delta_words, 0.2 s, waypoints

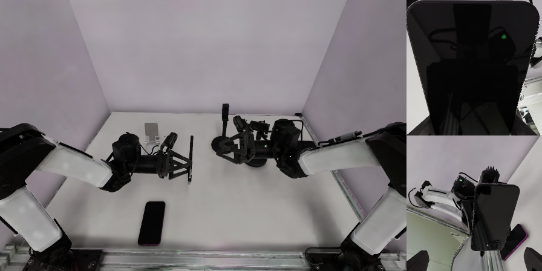R 61 428 428, -100 0 0, 0 88 48, 94. L -45 477 400, 100 8 1, 8 -91 -42, 72. Camera 661, 0 66 75, 100 -1 0

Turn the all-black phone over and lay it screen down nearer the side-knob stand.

R right 3 down 5 away 3 tipaway 1 close 1 L right 4 up 20 tipaway 4 cw 1 tipright 3 close 14
